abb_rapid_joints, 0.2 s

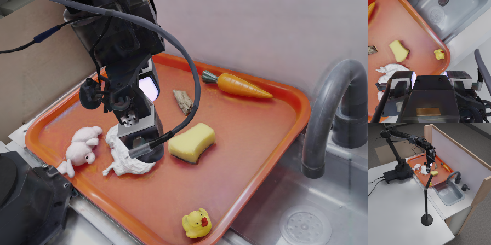R joints -47 -17 28 0 72 -7, 161 -173 166, 7 -7 -100, -64 -77 1, 41. Camera 56 -384 346, 41 62 -67, 67 -70 -24
MoveAbsJ [-46.7,-16.6,28.1,-0.2,72.4,-7.0], vmax, fine, tool0;
g_MoveTo 41.4;

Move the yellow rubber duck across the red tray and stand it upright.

MoveAbsJ [-50.2,-6.6,30.9,-0.4,63.0,1.7], vmax, fine, tool0;
g_MoveTo 39.9;
